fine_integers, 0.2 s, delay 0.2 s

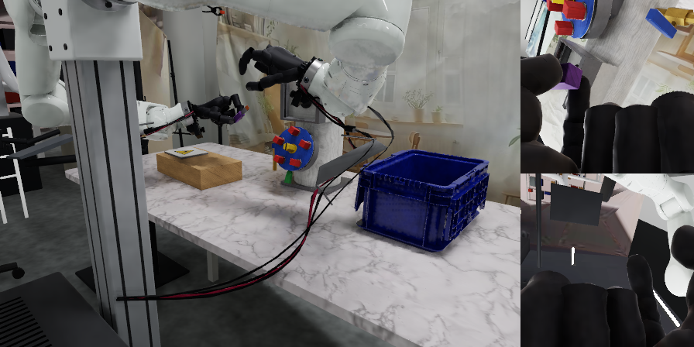R 345 -25 342, -59 65 -47, -17 -68 -71, 28, tips -17 -138 197, -5 -168 191, -30 -138 94, -13 -136 83, 2 -128 80. L 458 133 221, -3 -95 -30, 95 -12 29, 14, tips -27 155 182, -17 164 176, -29 139 86, -18 136 76, 1 130 70. Camera -291 -662 371, 70 65 -29, 68 -73 0
34539,-2458,34163,-21714,-1246,8186,2797,-1690,-13782,19728,-519,-16822,19084,-2975,-13754,9445,-1330,-13638,8255,186,-12839,8012,45846,13322,22069,16129,11469,-8711,1384,-2712,15491,18217,-1698,16434,17560,-2898,13902,8563,-1794,13598,7577,95,13021,6967

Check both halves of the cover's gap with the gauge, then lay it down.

34340,-2423,34030,-16837,1830,11542,3018,-1603,-13827,19694,-483,-16753,19041,-2977,-13756,9444,-1331,-13640,8254,184,-12841,8010,41943,9964,26011,12429,8945,-10419,0,-2721,15500,18213,-1699,16437,17563,-2899,13903,8561,-1795,13600,7576,93,13024,6963
